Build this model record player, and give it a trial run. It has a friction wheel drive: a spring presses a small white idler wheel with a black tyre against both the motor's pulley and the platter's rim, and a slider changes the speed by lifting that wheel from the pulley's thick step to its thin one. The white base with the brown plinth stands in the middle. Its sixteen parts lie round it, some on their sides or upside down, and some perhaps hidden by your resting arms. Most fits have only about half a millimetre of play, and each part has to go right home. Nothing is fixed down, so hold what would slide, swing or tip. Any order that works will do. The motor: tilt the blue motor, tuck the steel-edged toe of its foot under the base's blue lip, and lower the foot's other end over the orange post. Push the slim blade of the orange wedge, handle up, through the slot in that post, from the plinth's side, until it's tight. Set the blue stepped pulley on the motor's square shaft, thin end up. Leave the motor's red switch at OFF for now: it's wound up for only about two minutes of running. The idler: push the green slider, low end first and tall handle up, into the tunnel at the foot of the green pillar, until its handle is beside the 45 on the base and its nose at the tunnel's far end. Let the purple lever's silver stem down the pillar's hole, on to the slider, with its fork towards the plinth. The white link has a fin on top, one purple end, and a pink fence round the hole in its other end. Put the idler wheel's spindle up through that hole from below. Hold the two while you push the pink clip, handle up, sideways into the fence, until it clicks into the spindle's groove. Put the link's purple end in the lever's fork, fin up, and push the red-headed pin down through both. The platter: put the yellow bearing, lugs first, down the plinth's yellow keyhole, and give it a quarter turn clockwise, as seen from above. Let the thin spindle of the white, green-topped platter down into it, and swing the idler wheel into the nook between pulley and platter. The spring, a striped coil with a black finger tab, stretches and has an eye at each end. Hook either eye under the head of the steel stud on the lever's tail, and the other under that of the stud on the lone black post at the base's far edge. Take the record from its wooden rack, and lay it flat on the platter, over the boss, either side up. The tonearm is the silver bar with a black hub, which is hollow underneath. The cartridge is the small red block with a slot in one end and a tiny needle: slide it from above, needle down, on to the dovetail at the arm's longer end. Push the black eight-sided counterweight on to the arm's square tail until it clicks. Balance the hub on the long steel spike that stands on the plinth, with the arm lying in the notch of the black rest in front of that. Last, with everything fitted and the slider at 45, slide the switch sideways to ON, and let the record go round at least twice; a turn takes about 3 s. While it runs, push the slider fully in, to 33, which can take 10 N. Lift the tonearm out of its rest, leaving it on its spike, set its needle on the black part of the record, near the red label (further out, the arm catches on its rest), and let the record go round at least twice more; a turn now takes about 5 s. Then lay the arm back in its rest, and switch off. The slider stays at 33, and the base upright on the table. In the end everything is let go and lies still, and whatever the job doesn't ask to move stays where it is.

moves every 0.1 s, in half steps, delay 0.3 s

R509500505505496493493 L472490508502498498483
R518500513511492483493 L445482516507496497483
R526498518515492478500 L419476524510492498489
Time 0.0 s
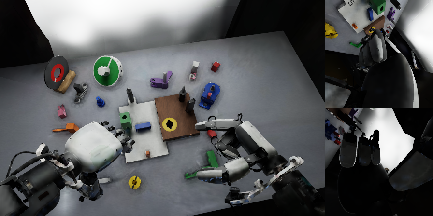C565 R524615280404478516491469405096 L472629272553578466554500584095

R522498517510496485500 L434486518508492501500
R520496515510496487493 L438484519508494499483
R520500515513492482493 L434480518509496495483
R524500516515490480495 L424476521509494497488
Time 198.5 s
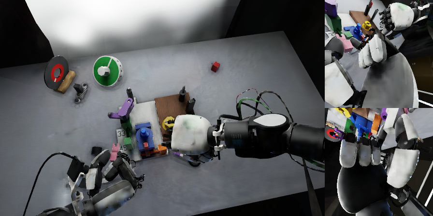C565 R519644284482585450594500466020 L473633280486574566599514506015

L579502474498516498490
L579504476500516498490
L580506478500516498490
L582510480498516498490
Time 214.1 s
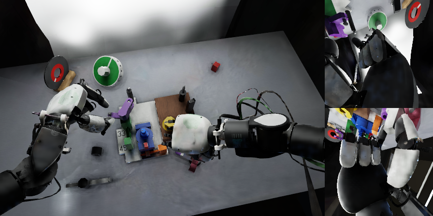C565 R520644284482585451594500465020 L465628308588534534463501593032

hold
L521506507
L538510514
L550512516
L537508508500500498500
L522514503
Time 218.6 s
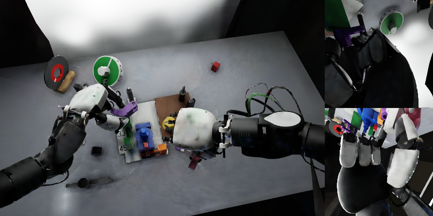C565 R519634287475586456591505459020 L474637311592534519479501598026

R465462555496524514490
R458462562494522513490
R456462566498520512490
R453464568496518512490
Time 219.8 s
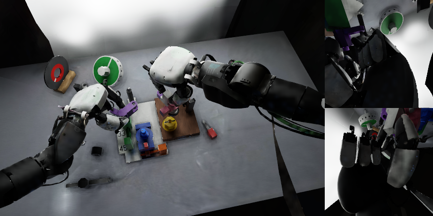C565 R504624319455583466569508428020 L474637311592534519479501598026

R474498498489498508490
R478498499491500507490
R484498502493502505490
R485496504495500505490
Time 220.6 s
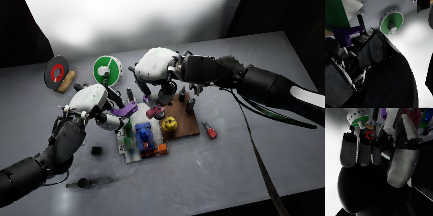C565 R495627318455576453573501432020 L474637311592534519479501598026

R494486511
R498484512501504504490
R498484514501504504490
R498484514501504504490
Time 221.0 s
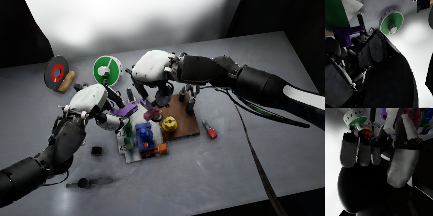C565 R493629317455574450574499432020 L474637311592534519479501598026

R498482514503504507490
R498484510501504504490
R499488506
R501496506
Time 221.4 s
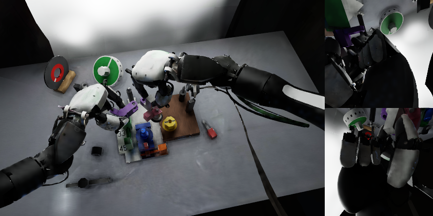C565 R493628318455574450574499433020 L474637311592534519479501598026

hold
hold
hold
hold
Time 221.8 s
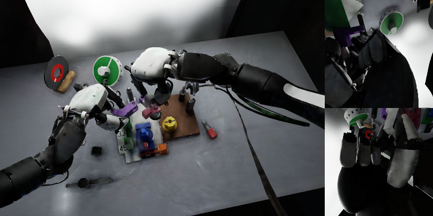C565 R492627318454574451573500432020 L474637311592534519479501598026

R498504498503500505490
R497510495505498509490
R497512491498502510490
R498510488493502505490
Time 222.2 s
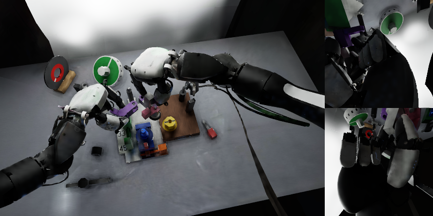C565 R492627319453574452573502432020 L474637311592534519479501598026

R499508492
R501504496
hold
hold
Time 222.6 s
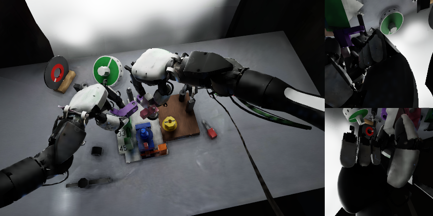C565 R491627318449572453573506432020 L474637311592534519479501598026

R497502495
R495502493
R495502493
R497502495
hold
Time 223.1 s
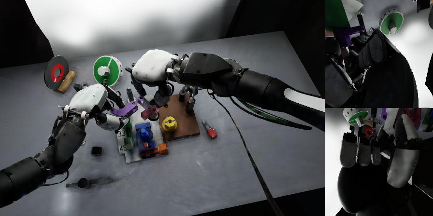C565 R491628318450573452573505432020 L474637311592534519479501598026

hold
R498502498
R499502496
R495500495
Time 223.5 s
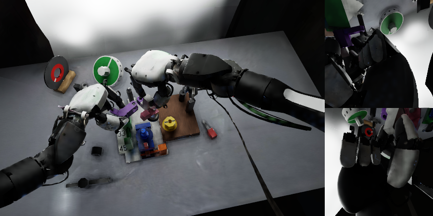C565 R491628318450572452573505432020 L474637311592534519479501598026

R495500495
R495500495
R493498495
R495502493
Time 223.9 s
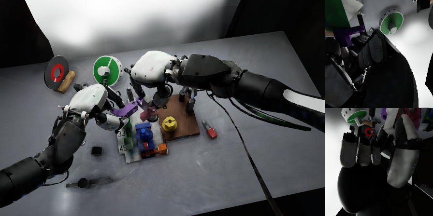C565 R491628317450572452573505432020 L474637311592534519479501598026

R497504495498498500490
R498506498
R500506500
R500506500
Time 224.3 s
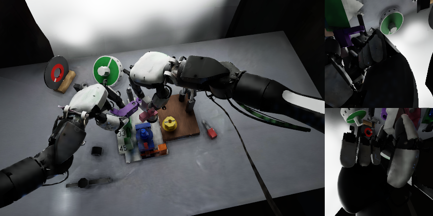C565 R490628316450572452573505432020 L474637311592534519479501598026

R500506498
R497502495502500498490
R493500493505500497490
R493498495507498495490
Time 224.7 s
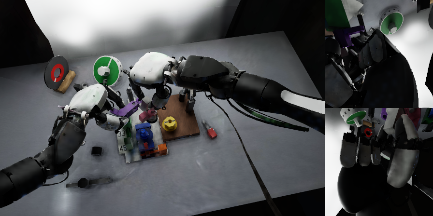C565 R490629317450572452573505432020 L474637311592534519479501598026

R493498495507498493490
R493498495507498493490
R495498495509496493490
R495500495507496493490
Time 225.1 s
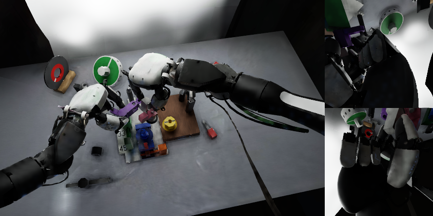C565 R490629316451574453572504431020 L474637311592534519479501598026

R495498495507498495490
R493498495509498493490
R493500495509496493490
R494500497509496491490
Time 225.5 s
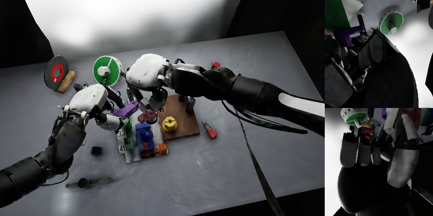C565 R489629316454577456572503431020 L474637311592534519479501598026

R495498495507498493490
R495498495509496493490
R495498495509496493490
R493498495507498495490
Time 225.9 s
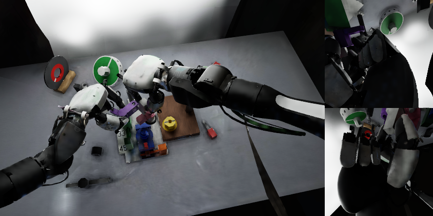C565 R488629315456579457572503431020 L474637311592534519479501598026

R493498495507498495490
R491498493
R491498491
R489498490
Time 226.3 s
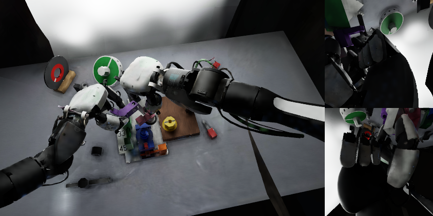C565 R488629314459582461572503431020 L474637311592534519479501598026

R489498492
R493498495
R496498497
hold
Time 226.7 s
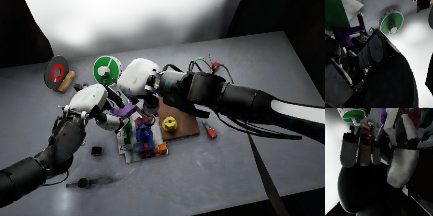C565 R486629313460583461573503431020 L474637311592534519479501598026

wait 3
R496498499500504500490
R494498497500510500490
R494500497502510498490
R494500497504510499490
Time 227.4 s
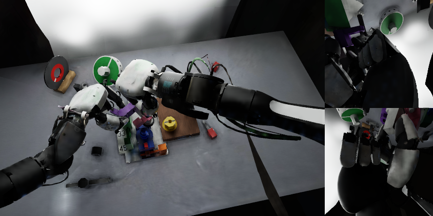C565 R486629312460583462573503432020 L474637311592534519479501598026

R494500497502510500490
R494502497502510498490
R495502495500510500490
R495500495500512500490
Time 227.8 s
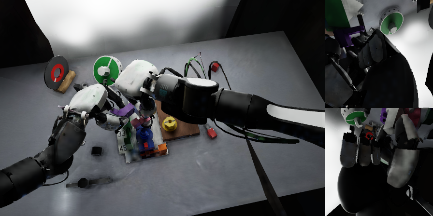C565 R485629312457583465566503425020 L474637311592534519479501598026

R496502497502508500490
hold
hold
hold
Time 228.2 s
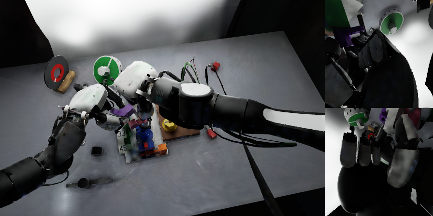C565 R484629311454583467561503421020 L474637311592534519479501598026

hold
R500500500500500500516
R500500500500500500516
R500500500500500500513
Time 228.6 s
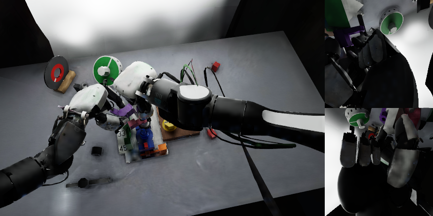C565 R484629311454583469560503420020 L474637311592534519479501598026

R500500500500500500507
R500500500500500500506
R500500500500500500505
R500500500500500500505
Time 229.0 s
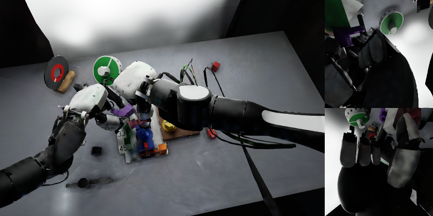C565 R484629311454583469560504420024 L474637311592534519479501598026

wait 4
L500500500500500500516
L500500500500500500516
L500500500500500500511
L500498502500498498507
L502496502502498498505
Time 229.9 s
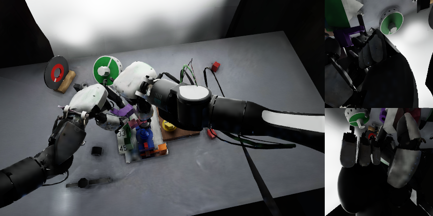C565 R484629311454583469560504420025 L474637311592534519479501598027

L502498502502500500505
hold
hold
hold
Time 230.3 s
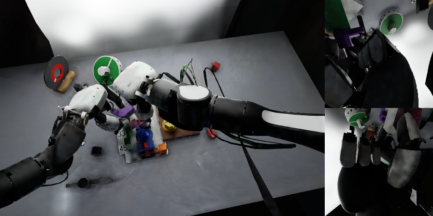C565 R484629311454583469560504420025 L474637311592534519479501598030

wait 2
R502482502
R502466502
R516448502
R532442505501498504500
R559458509503498507506 L500486498
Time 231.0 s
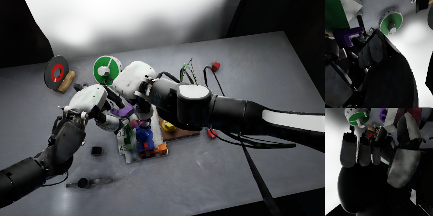C565 R484628311455584469561503421025 L474637311592534519479501598031

R579476510503498507506 L502474498
R588490509503498505505 L504466501
R590492508503500505506 L508450501504504499500
R590494506505500505506 L510440500506508499500
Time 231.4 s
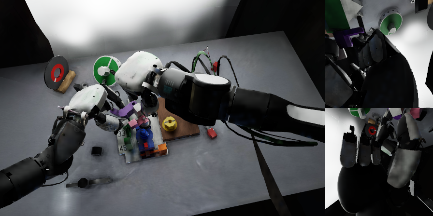C565 R487618310454583468564506423026 L474637311592535519479501598031

R588492505505500505505 L510436500508508499500
R590492508508502503506 L519446497510514502500
R590492506507504505506 L529458494512522504500
R586492505510504503505 L536466491510524503500
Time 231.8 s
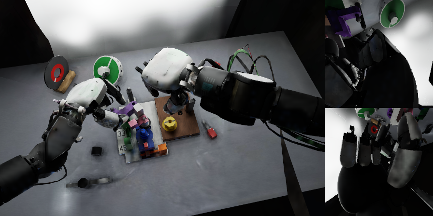C565 R503615311452582470566512426028 L475628310592535517483499598031

R588492507510506502506 L537476494507522505500
R590492506512506500506 L539482494509524507500
R586492505512508502505 L537484496509524507500
R585492501510510503506 L539488494507522509500
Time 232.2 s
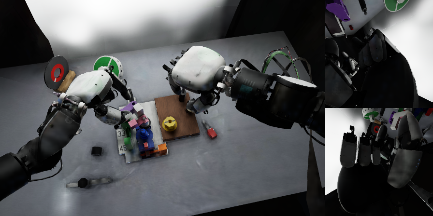C565 R517613312449582474566518427029 L480621309592537507496491600031

R585492499508512503506 L537490494506522511500
R583492499508510501506 L537490496508522511500
R587492503511510496506 L535492495508522511500
R589490503513510492505 L535492495508522511500
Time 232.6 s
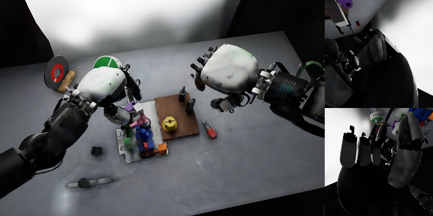C565 R529612313449584482565524428031 L486619308590543496511487598031

R585490501513510492505 L533492495506520511500
R585490501512508490505 L533494495506520513500
R585490499512508488505 L533494497508522515500
R585490503514508486500 L533494497508520515500
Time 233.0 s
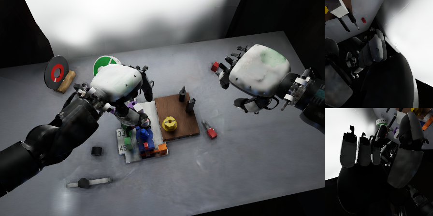C565 R545610313450586492562529427033 L493617307583553484529482594031

R583490500512508486500 L533496497508520515500
R585490499511508481500 L535496495508520515500
R581490500511508479500 L533496495510520516500
R583488500512506477500 L535496493510518516500
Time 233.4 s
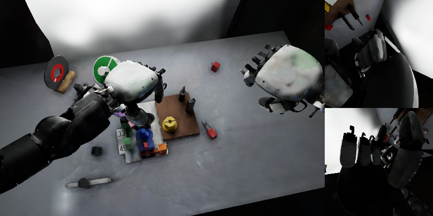C565 R559608313456590502561532427033 L498617306574563476544481588031

R583488500510504475500 L536496491509518518500
R579488502510504475500 L534496491508516515500
R548492501506504485500 L535498493509522520500
R522498499501504492500 L527498494506510515500
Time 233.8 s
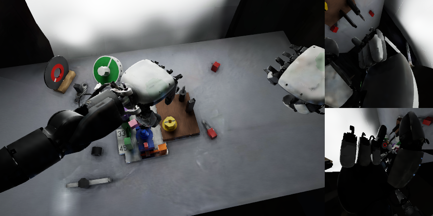C565 R572606313466594510562530428033 L502617305564572473556481581031

R508500499 L533496493507510517500
L535498493514516526500
L544498491518520529500
L555500482516522527500
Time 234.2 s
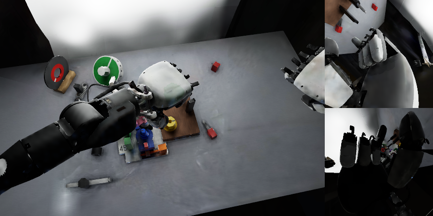C565 R582605314478596515564526428033 L508617304550581470568484571031

L555502482516522527500
L551504484518522527500
L551506484518522527500
L551508482520520527496
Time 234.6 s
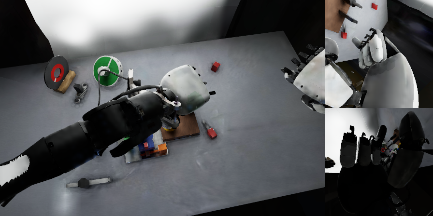C565 R582605314478596515564526427033 L513618304529593476578491562031

L551510482520518529500
L554514478520516527500
L556516478522516526500
L558524477522514526500
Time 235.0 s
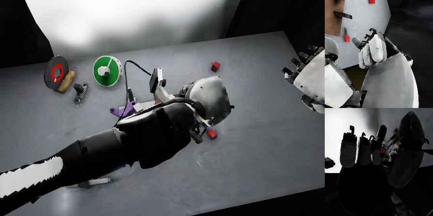C565 R582605314478596515564526427033 L520618303507599489586499551031

L558530477524512526500
L560538475527510524500
L563544471527508522500
L561558471527502520500
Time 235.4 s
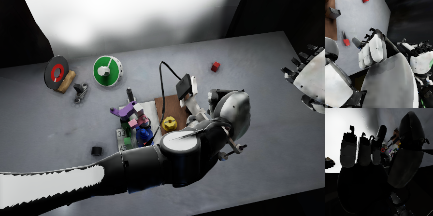C565 R582605314478596515564526427033 L528619302490599506589506545031

L561568471528498518500
L553578472524492518500
L542578474518490515500
L534568479514490512500
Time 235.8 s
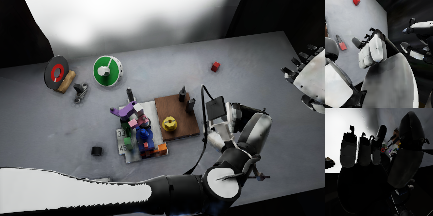C565 R582605314478596515564526427033 L539626300474591532589509544031

L522556485511492510500
L512546490509492509500
L507536493507492509500
L503530496505492507500
